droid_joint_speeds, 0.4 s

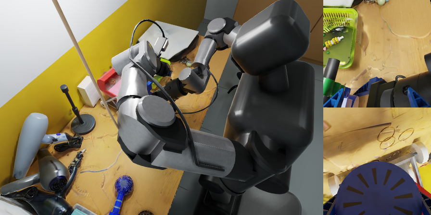R joints -79 -52 90 -121 163 -69 37, 468 -57 91, 73 17 -66, 12 92 38, 84. L joints -116 54 -91 -89 -37 -46 -48, 403 -88 286, 4 -69 -72, -100 -5 0, 69. Camera 118 469 866, 27 -53 -81, -89 -45 0

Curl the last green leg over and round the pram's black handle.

[0.00, 0.00, 0.00, 0.00, 0.00, 0.00, 0.00, 0.57, 0.09, -0.13, 0.11, 0.29, -0.04, -0.17, 0.07, 0.32]
